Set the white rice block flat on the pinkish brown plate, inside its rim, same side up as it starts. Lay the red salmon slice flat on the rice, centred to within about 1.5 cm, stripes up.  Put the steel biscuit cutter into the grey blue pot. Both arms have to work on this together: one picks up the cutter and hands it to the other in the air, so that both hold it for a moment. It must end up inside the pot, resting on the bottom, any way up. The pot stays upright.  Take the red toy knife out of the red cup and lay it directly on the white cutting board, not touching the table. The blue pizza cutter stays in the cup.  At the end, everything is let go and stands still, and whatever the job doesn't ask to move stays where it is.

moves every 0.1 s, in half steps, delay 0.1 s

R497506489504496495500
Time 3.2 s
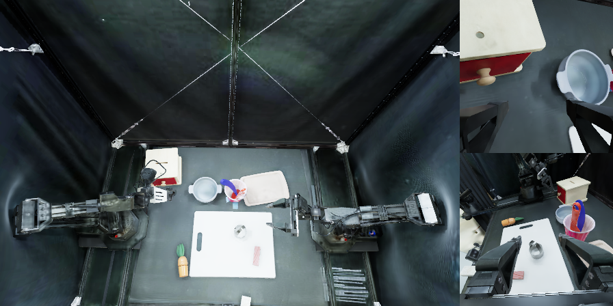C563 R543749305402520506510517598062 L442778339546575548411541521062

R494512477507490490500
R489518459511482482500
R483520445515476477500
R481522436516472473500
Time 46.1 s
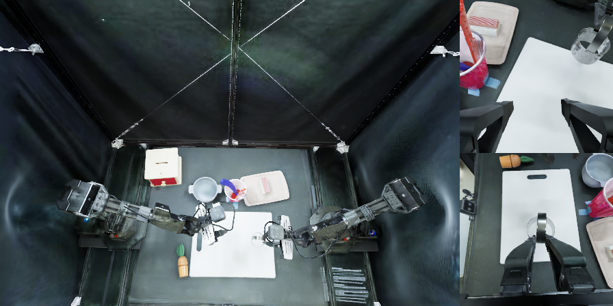C563 R541763284430571501502500600013 L504762299568572515471508595051

L559448448505528497500
L563448448507528498500
L558450450506526495500
L555460456504522495500
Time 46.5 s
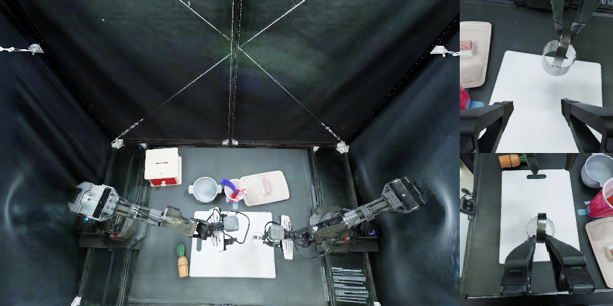C563 R541763284430571501501500600013 L515758291568573508488501599051

L548468464502518494500
L542472471499514496500
L536472477499510496500
L527472485500508494500
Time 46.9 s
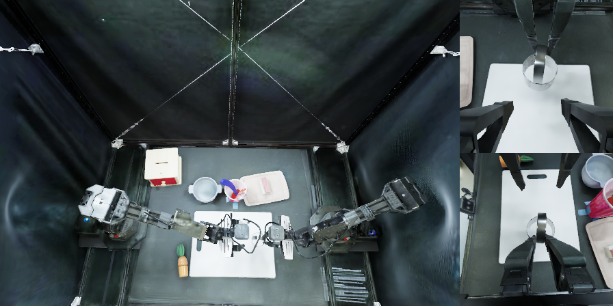C563 R541763284430571501501499600013 L522758286567574502499498600051

L522472490498504493500
L519474491496502493500
L519474493496500491500
L519472493496500491500
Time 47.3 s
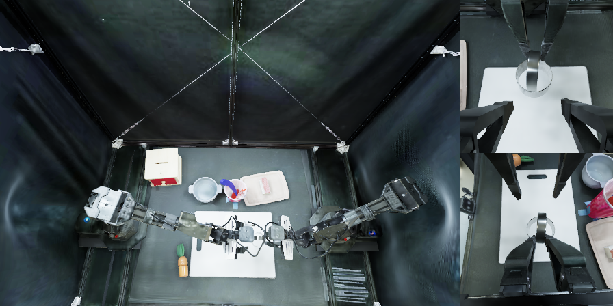C563 R541763284430571501501499600013 L525760284567575501502497600051

L519474493496500491500
L520472495496500491500
L516470496496500491500
L509466496496498493500
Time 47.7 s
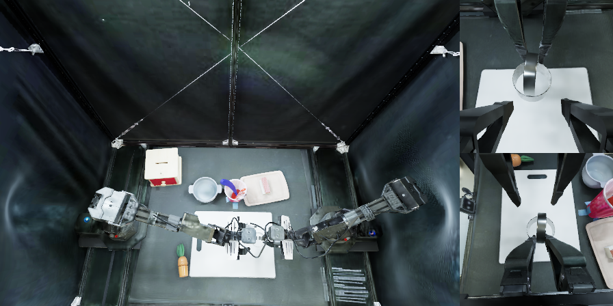C563 R541763284430571501501499600013 L527762284567575501502497600051

L507462498496498491500
L507462498496498491500
L505464497496500493500
L504464499496500493500
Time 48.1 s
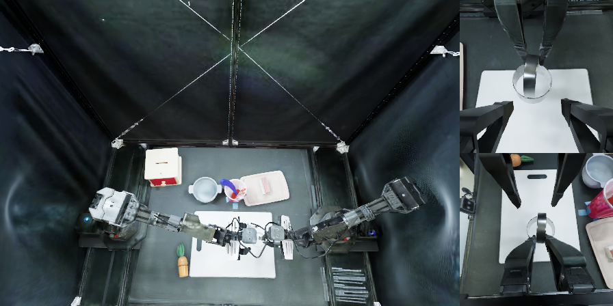C563 R541763284430571501501499600013 L528762284567574501502497600051

L505462497496500491500
L506462500498498491500
L504464499498498493500
L504464499496498493500
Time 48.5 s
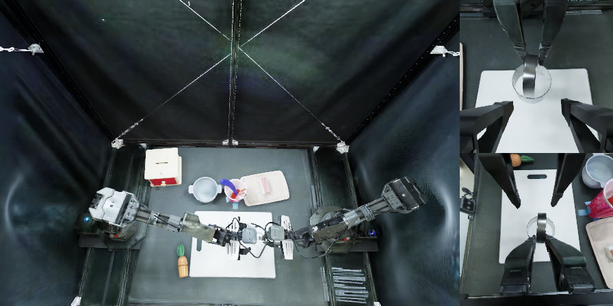C563 R541763284430571501501499600013 L528762284567574501502497600051

L505464497496498493500
L504464499496500491500
L505464497496500491500
L504464499496498493500
L505464497496498493500
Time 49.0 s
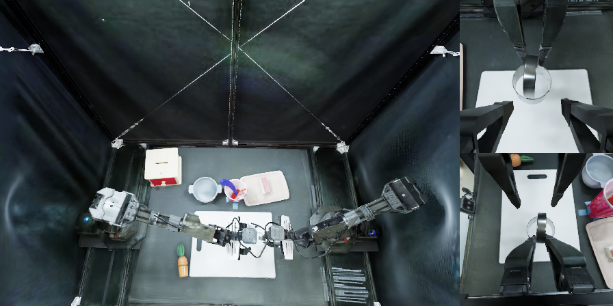C563 R541763284430571501501499600012 L528762284567574501502497600051

L503464497496500493500
L505464497496500491500
L505462497496500491500
L504464499498500493500
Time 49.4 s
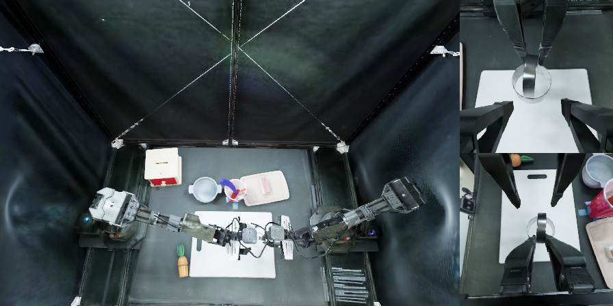C563 R541763284430571501501499600012 L528762283567574501502497600051

L515460500496498491500
L525456499496498486500
L529456500496498486500
L525456501495498488500
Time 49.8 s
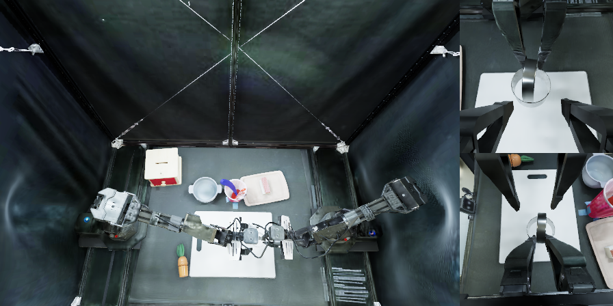C563 R541763284430571501501499600012 L530761283568574501502497600051

L522460502495498488500
L521462500495498488500
L521468500496500491500
L523466500496500491500
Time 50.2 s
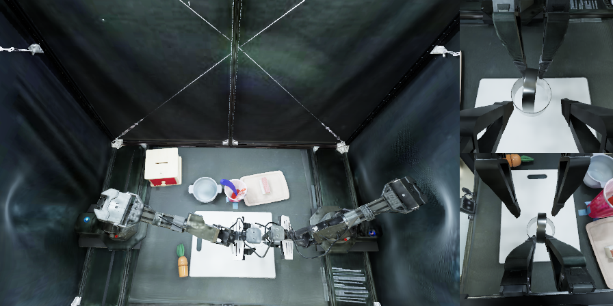C563 R541763284430571501501499600012 L533761283569573500502498600051

L520466502496498491500
L514462502496498491460
L510462501496500491460
L508460500496500491463
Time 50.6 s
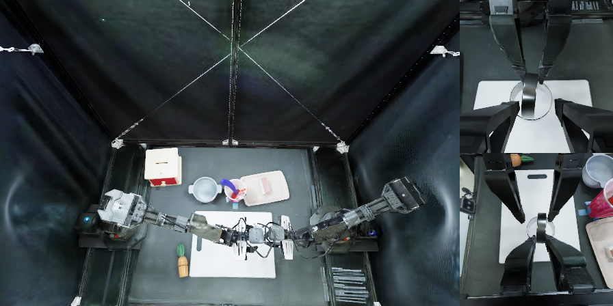C563 R541763284430571501500500600012 L535762284569573500501498600028

L507460496496500491482
L505460491496500491490
R499500504 L505460491496500491490
L507460492495500490490
L507458492495500490490
L507460492495500490490
L505458489495500490490
L505458491495500490490
L507460492495500490490
L507460492495500490490
L507458492495500490490
L507460492496500491490
L507460492495500490490
L507458492495500490490
L505458491495500490490
L507458492495500490490
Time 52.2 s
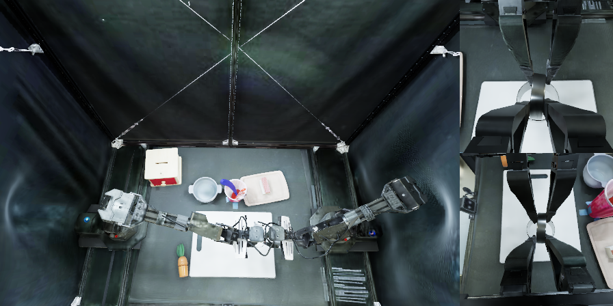C563 R541763284430571500500500600012 L535762285569573501502497600011

L507458492495500490490
L507460492495500490490
L505460489495500490491
L505458489495500488490
L500500500500500500490
L500500500
L501492498
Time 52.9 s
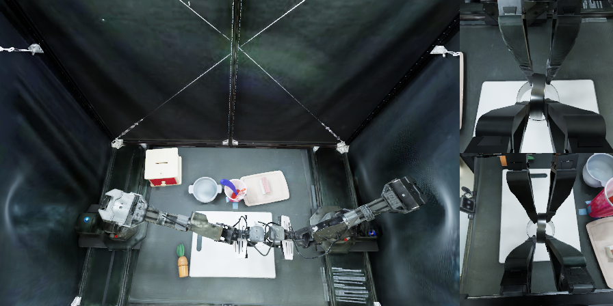C563 R541764284430572501501499600012 L535763286568573501502496600011

R497492497 L499486496
R497492495 L500486494
R497494495 L500484494
R497492495499498502526 L499484496
R497492497499500502526 L498486493
R497492495499498502520 L499482496
